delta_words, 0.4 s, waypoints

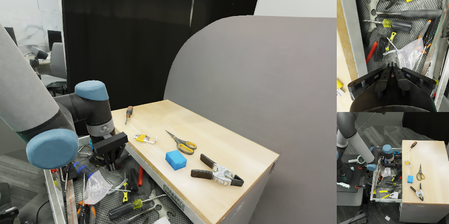R -163 429 455, 11 99 9, -75 14 -64, 1. Camera 390, 4 41 91, 100 -9 0

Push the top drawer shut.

R up 6 close 1
